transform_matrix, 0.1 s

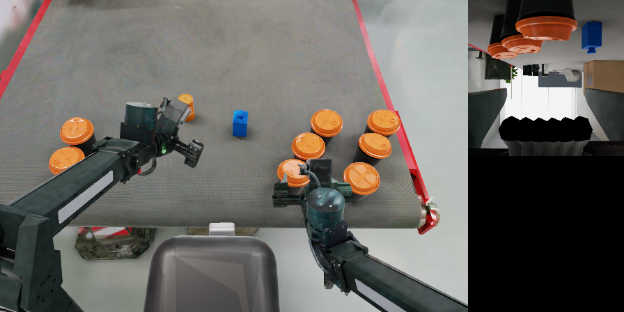R 363 -170 184, 93 3 -36, -4 100 -1, 87. L 460 121 193, 66 -37 -66, 52 86 3, 87. Camera -17 -1 842, 55 0 -84, 2 -100 2
right matrix: -0.356 -0.036 0.934 0.363 -0.018 0.999 0.031 -0.170 -0.934 -0.006 -0.357 0.184; gripper: 0.087
left matrix: -0.551 0.516 0.656 0.460 0.356 0.856 -0.374 0.121 -0.755 0.028 -0.655 0.193; gripper: 0.087

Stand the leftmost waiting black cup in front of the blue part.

right matrix: -0.349 -0.030 0.937 0.365 -0.009 1.000 0.028 -0.169 -0.937 0.001 -0.349 0.186
left matrix: -0.572 0.586 0.574 0.481 0.413 0.811 -0.415 0.094 -0.708 0.000 -0.706 0.151
